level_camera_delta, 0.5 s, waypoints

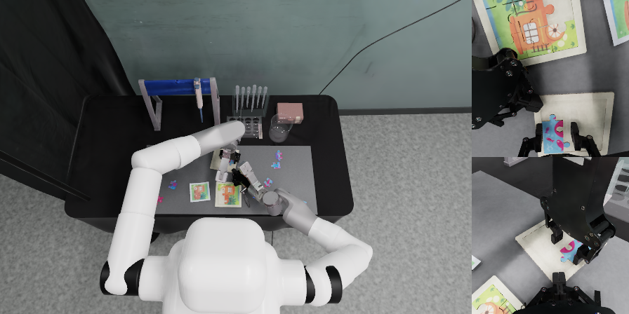R 1 1169 407, -57 47 67, 77 0 64, 0. L -19 1157 456, -1 100 0, -98 -1 20, 39. Camera 1186, 1 93 38, 100 -1 0

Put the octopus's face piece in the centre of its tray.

R500500500 L346481410500555499501
